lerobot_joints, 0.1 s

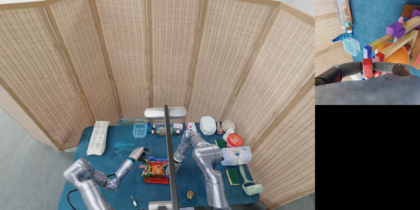R joints 118 -59 -31 -76 -156 69 -28, 352 -56 236, 71 18 -68, -70 8 -71, 15, tips -10 102 112, -23 124 133, -28 81 85, -45 83 78, -63 85 72. L joints -65 -60 -1 -124 37 63 -5, 391 56 236, -9 -86 -50, 99 -12 2, 18, tips -6 94 116, 14 116 145, 16 84 79, 34 90 74, 51 88 66. Camera -97 30 1247, 69 -3 -72, -4 -100 0
{"right_j1.pos": 117.5, "right_j2.pos": -59.1, "right_j3.pos": -31.4, "right_j4.pos": -76.0, "right_j5.pos": -156.5, "right_j6.pos": 69.3, "right_j7.pos": -27.9, "right_grip.pos": 14, "right_thumb_x.pos": -9.7, "right_thumb_y.pos": 101.8, "right_thumb_z.pos": 112.5, "right_index_x.pos": -23.2, "right_index_y.pos": 123.8, "right_index_z.pos": 132.9, "right_middle_x.pos": -28.2, "right_middle_y.pos": 81.5, "right_middle_z.pos": 85.3, "right_ring_x.pos": -45.1, "right_ring_y.pos": 82.5, "right_ring_z.pos": 77.8, "right_little_x.pos": -63.1, "right_little_y.pos": 85.3, "right_little_z.pos": 72.5, "left_j1.pos": -65.1, "left_j2.pos": -59.8, "left_j3.pos": -1.2, "left_j4.pos": -124.0, "left_j5.pos": 36.9, "left_j6.pos": 62.7, "left_j7.pos": -5.1, "left_grip.pos": 17, "left_thumb_x.pos": -5.5, "left_thumb_y.pos": 94.0, "left_thumb_z.pos": 116.1, "left_index_x.pos": 14.4, "left_index_y.pos": 116.0, "left_index_z.pos": 144.8, "left_middle_x.pos": 16.3, "left_middle_y.pos": 84.2, "left_middle_z.pos": 79.4, "left_ring_x.pos": 34.2, "left_ring_y.pos": 89.6, "left_ring_z.pos": 73.7, "left_little_x.pos": 51.5, "left_little_y.pos": 87.6, "left_little_z.pos": 66.3}

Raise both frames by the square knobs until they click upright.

{"right_j1.pos": 118.8, "right_j2.pos": -57.1, "right_j3.pos": -31.6, "right_j4.pos": -80.9, "right_j5.pos": -156.5, "right_j6.pos": 65.3, "right_j7.pos": -29.2, "right_grip.pos": 11, "right_thumb_x.pos": -9.8, "right_thumb_y.pos": 101.7, "right_thumb_z.pos": 112.8, "right_index_x.pos": -23.3, "right_index_y.pos": 124.1, "right_index_z.pos": 133.0, "right_middle_x.pos": -28.2, "right_middle_y.pos": 81.5, "right_middle_z.pos": 85.3, "right_ring_x.pos": -45.1, "right_ring_y.pos": 82.5, "right_ring_z.pos": 77.8, "right_little_x.pos": -63.2, "right_little_y.pos": 85.3, "right_little_z.pos": 72.5, "left_j1.pos": -63.4, "left_j2.pos": -61.4, "left_j3.pos": -0.8, "left_j4.pos": -125.7, "left_j5.pos": 38.5, "left_j6.pos": 67.0, "left_j7.pos": -3.3, "left_grip.pos": 11, "left_thumb_x.pos": -5.4, "left_thumb_y.pos": 93.9, "left_thumb_z.pos": 116.4, "left_index_x.pos": 14.4, "left_index_y.pos": 116.0, "left_index_z.pos": 144.8, "left_middle_x.pos": 16.3, "left_middle_y.pos": 84.2, "left_middle_z.pos": 79.4, "left_ring_x.pos": 34.1, "left_ring_y.pos": 89.6, "left_ring_z.pos": 73.7, "left_little_x.pos": 51.5, "left_little_y.pos": 87.6, "left_little_z.pos": 66.3}
